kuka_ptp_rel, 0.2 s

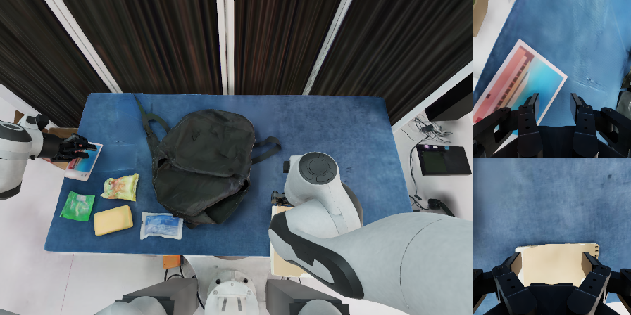R joints 12 -6 0 -165 -12 158 -17, 336 -181 72, -1 -8 -100, -7 -99 8, 75. L joints 42 31 -7 -117 -39 136 -5, 511 504 36, 23 -45 -86, 39 -77 50, 40. Camera 181 -2 840, 37 0 -93, 1 -100 1

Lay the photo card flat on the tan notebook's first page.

R: GRIP(75.0)
L: PTP_REL {A1 0.00, A2 1.03, A3 -0.08, A4 0.25, A5 -0.31, A6 0.71, A7 0.55}
